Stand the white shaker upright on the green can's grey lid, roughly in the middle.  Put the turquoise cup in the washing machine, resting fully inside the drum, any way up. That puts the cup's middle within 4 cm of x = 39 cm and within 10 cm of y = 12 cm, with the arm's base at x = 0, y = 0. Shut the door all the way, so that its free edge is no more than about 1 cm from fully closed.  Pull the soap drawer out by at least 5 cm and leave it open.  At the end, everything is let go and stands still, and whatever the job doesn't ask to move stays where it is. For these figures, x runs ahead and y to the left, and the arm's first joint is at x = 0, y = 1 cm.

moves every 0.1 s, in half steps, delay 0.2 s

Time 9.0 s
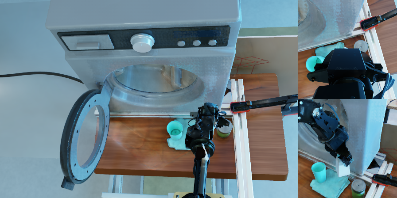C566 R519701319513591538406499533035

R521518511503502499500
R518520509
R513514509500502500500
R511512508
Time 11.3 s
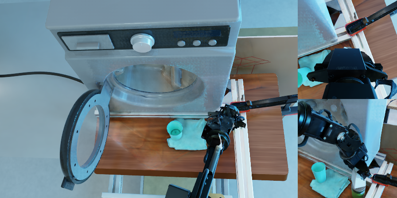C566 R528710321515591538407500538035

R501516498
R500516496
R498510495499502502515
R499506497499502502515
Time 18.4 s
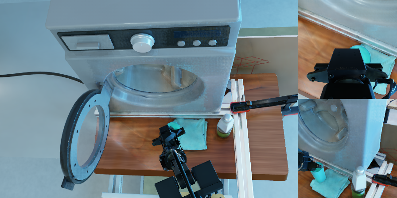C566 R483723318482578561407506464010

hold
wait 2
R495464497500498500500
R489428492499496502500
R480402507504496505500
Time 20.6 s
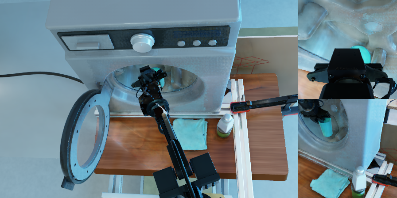C566 R473695352484578561405503470010

R504512514
R506510514
R506510514
R506508514
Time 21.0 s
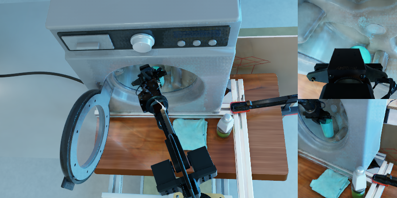C566 R473698354484578560405503470010

R505508512
R505504507
R507502504
R505500503
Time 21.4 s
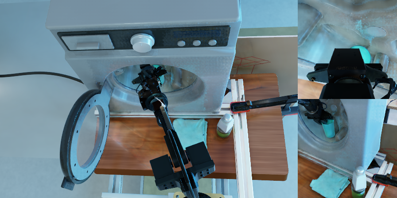C566 R473699356484578561404503471010

R505502503
R505502503
R505500503
hold
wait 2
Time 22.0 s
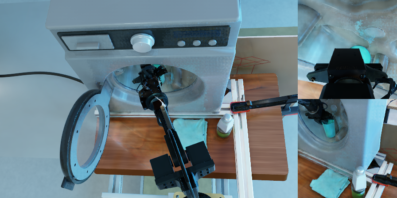C566 R474699356484578561404503471010

hold
hold
R500500500500500500523
R500500500500500500523
R500500500500500500514
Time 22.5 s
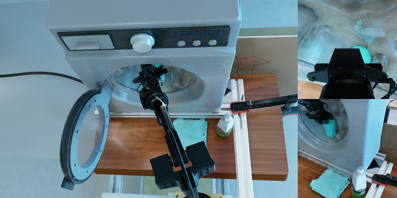C566 R474699356485578561404503472017

hold
hold
hold
hold
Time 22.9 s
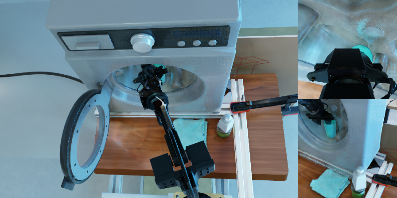C566 R474699356485578561404503472031

R500478496502500501500
R501458489505500503500
R506450467507500504500
R512448448508500502500
R515458433506498501500
R514474423504494500500
R510476430505494498500
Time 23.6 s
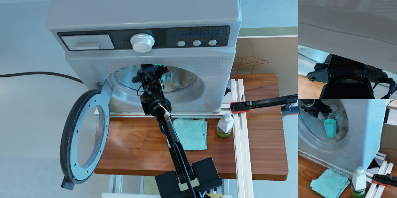C566 R475689352483572567404503472031

R502472433506492497494
R497466430507488495494
R493464428507486495487
R482450424510480490487
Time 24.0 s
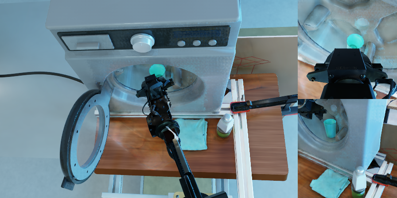C566 R478684340481570569405506469028

R471436419511474483488
R455422424516468483491
R446418430515466485492
R433418439514464487495
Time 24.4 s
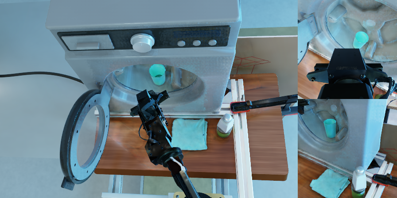C566 R474673324477567570413518455007

R426412447516466488500
R424416450514470487500
R422416451513472489500
R420430459511476488500
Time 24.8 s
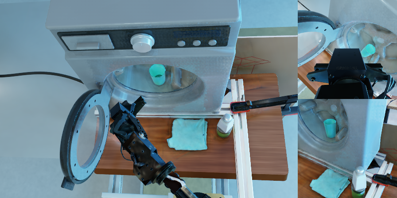C566 R462659315470564570425530441000

R419446466508482484500
R422460476507494479500
R423472484508502477500
R451490490504502484500
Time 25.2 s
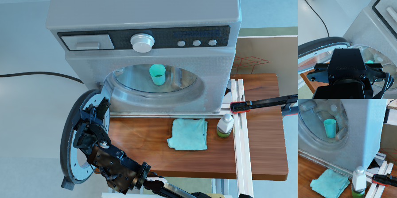C566 R448645308467562571437542434000

R451498494506508480500
R444496502511520474500
R428510500511520476500
R433526498510522478500
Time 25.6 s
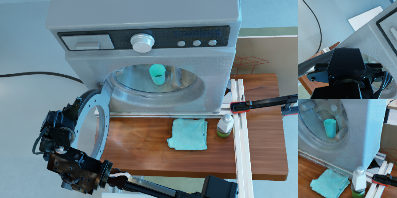C566 R438642308481562576440554441000

R451542499508520481500
R461556497503514481500
R486564492501508482500
R504562488499504486500
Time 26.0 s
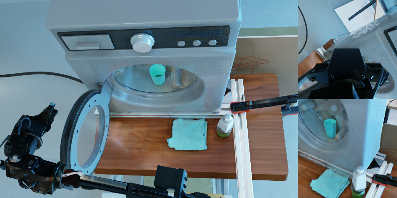C566 R425650309502559581442567453000

R529546484500500487500
R547532480502498488500
R561510478505492491500
R572498480506490492500
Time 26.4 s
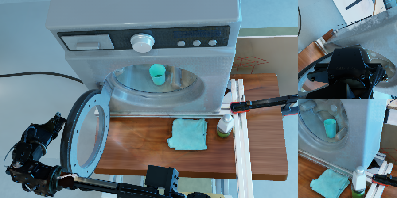C566 R428660308510559580447571454000

R551494484506492494500
R552492492506490492500
R565494494509486487500
R568494496509488487500
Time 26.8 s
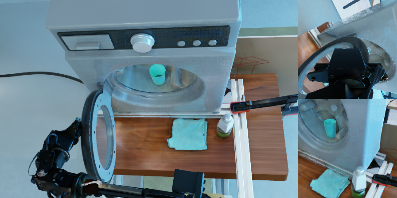C566 R440661305509556583454576454000

R570492506509490487500
R570496513508488486500
R573496516508490486500
R573494528509492487500
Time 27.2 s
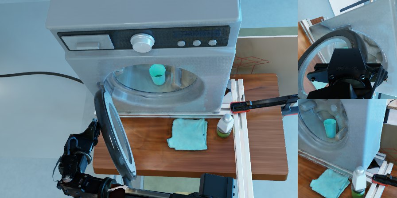C566 R450661305506551586465581454000

R571494536511492488500
R567496536511496488500
R564496541510496485500
R560494548511494483500
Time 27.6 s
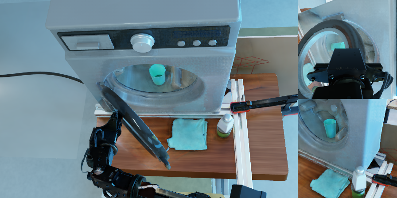C566 R462661311504546589476587456000

R552496539509500487500
R544496537507502488500
R533496536507496488500
R532498533506498489500
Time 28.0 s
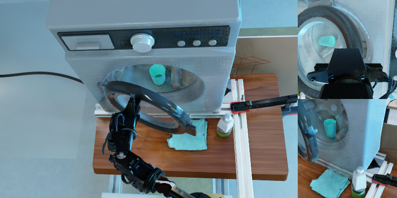C566 R471660320504541591488591460000

R526500528505500491500
R517500523505500491500
R515500519504500493500
R512502516501498494500
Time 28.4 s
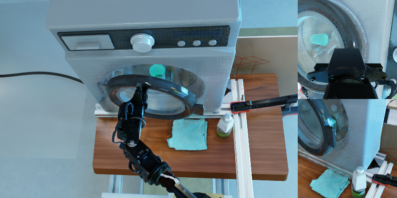C566 R476659326505537593491593464000

R510504515501498494500
R508502515501500494500
R508502515501500494500
R508502515501500494500
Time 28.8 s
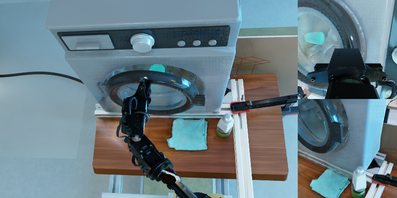C566 R477659329505535593494593465000

R504502509
R503502504
R504502502
R504502502
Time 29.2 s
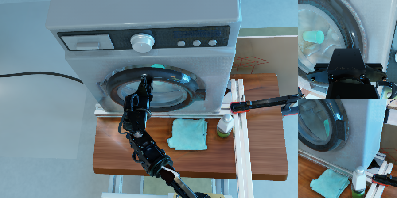C566 R478660331505536593496593465000

R504504502
R502504501
R504502502
hold
R504502502
R472468492512498495530
R446434482524496493530
R421414483531494494520
R414414486530494498500
R413424497528496499500
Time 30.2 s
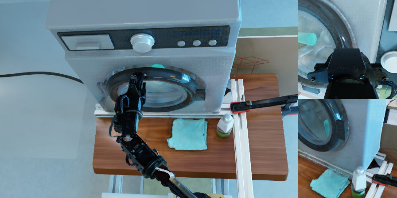C566 R472652329506526596502597474028

R416428505525500500500
R430440517520502501500
R439452524515502501500
R463470526510502503500
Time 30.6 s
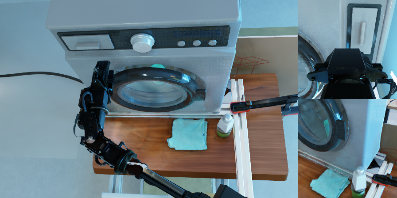C566 R455635331505506600502600493029

R483486523
R492492519
R497492519
R496496512
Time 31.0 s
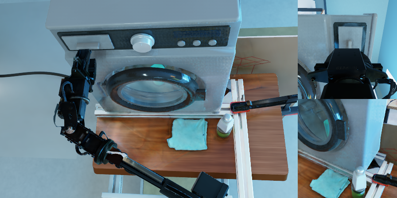C566 R450632335506503600501600497029

R499498511
R501498512
R501498514
R499498515
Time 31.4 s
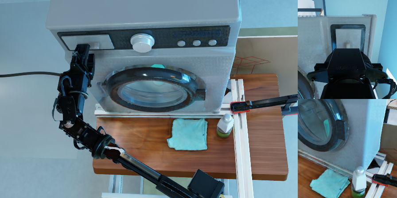C566 R449631337506503600500600497029

R500498509503500499471
R501498503503502499471
R500498500503500499484
R500500500500500500494
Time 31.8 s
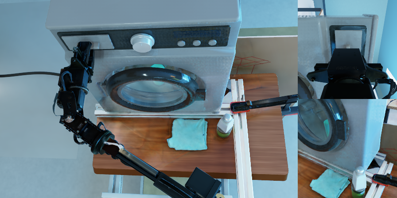C566 R449631339506502600500600498012

R500500500501500498494
R498500499501500498494
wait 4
R501498478
R499500456
R496496444
R496494444
R495496454
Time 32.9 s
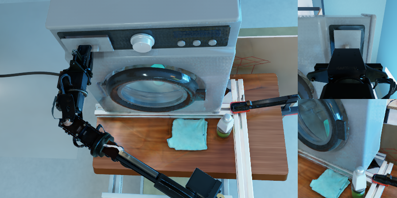C566 R449631336507501600500600499007

R496496469
R499496472
R497496471
R497496471
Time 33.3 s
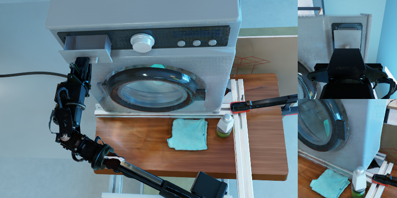C566 R449631330507501600500600499007

R496496473
R498496474
R498496474
R497496476
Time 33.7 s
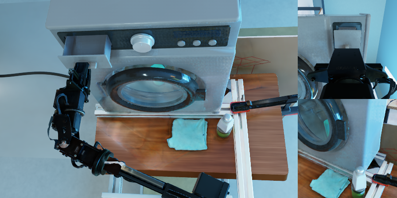C566 R449631327507501600500600499007

R499496481
R498496487
R498496490
R499496488
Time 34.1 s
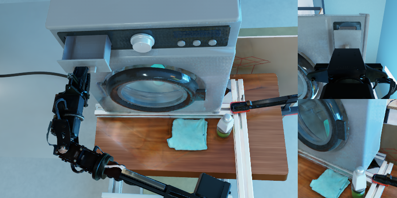C566 R449631325508501600500600499007

R499496488
R498496490
R499496493
R498498495
R500498496
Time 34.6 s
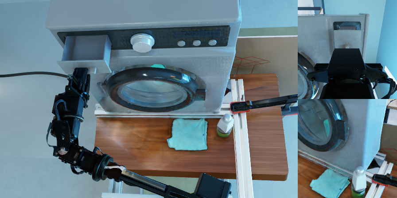C566 R449631324508501600500600499007

hold
hold
hold
hold
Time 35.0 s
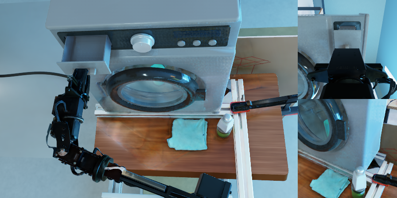C566 R449631324507501600500600499007

R500498500500498500520
R500500500500498500520
R502498501499500502515
R502506508
R499506506
R500504504
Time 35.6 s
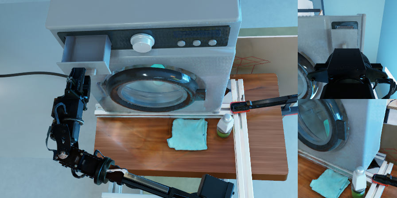C566 R449629322506501600499600499026

hold
R503498486
R502492471
R502492467
R503494477
R506494480
R504496480
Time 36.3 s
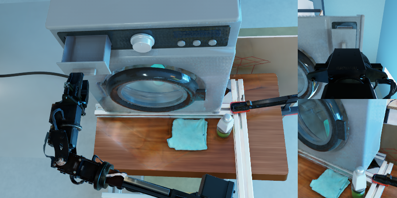C566 R448628319505501600499600499026

R502496479
R503496481
R505496482
R505496482
